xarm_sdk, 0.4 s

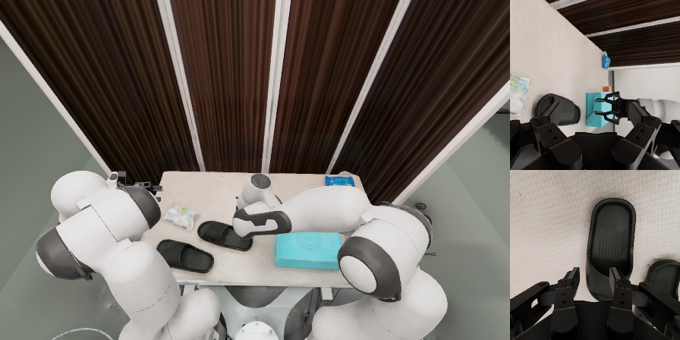R 412 123 151, 5 26 -97, -97 25 2, 39. L 447 453 264, 31 -88 -35, 0 -37 93, 85. Camera -61 52 1060, 65 1 -76, 6 -100 3
right.set_servo_cartesian([412.2, 123.3, 150.6, 178.9, 15.0, -104.6])
right.set_gripper_position(387)
left.set_servo_cartesian([447.5, 452.9, 264.4, 110.8, -6.6, 17.0])
left.set_gripper_position(849)

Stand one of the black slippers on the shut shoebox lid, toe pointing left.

right.set_servo_cartesian([416.6, 132.0, 140.8, 179.4, 15.0, -104.5])
left.set_servo_cartesian([452.1, 465.7, 272.8, 110.3, -6.5, 17.6])
left.set_gripper_position(850)
